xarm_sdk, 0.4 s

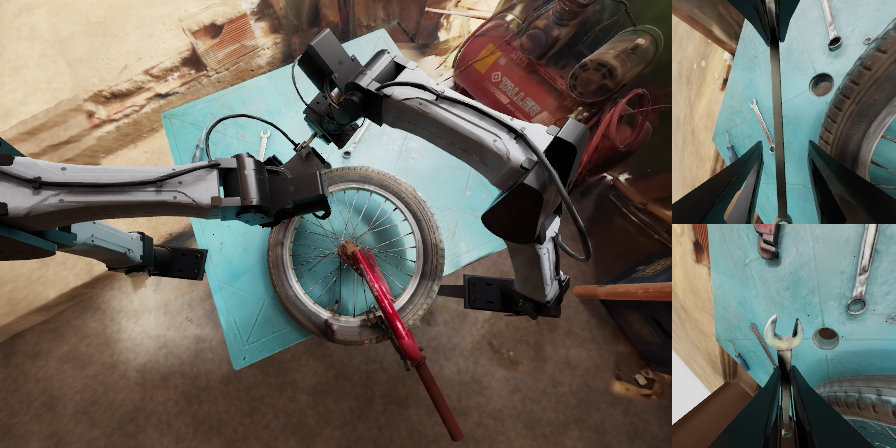R 319 51 135, 23 47 -85, -44 -73 -52, 12. L 213 113 127, 67 12 -73, -47 -70 -54, 47. Camera -11 -45 632, 23 7 -97, 10 -99 -5
right.set_servo_cartesian([318.6, 51.4, 135.5, -148.6, 2.1, -29.9])
right.set_gripper_position(101)
left.set_servo_cartesian([213.1, 113.4, 126.7, -143.7, -24.4, -50.5])
left.set_gripper_position(410)

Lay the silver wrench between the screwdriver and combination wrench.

right.set_servo_cartesian([318.5, 51.2, 139.6, -148.2, 2.1, -29.9])
right.set_gripper_position(0)
left.set_servo_cartesian([222.0, 118.1, 132.7, -141.9, -24.8, -50.7])
left.set_gripper_position(421)
